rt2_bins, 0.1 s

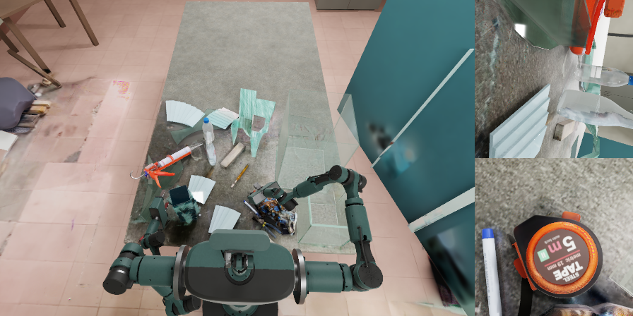R 454 -74 86, 40 30 -86, 60 -80 0, 86. L 401 408 98, 93 -3 -38, 38 2 93, 86. Camera -128 -9 1357, 53 3 -85, 3 -100 -1

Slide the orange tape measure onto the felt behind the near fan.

0 127 127 123 128 128 128 0 128 128 128 128 128 128 0
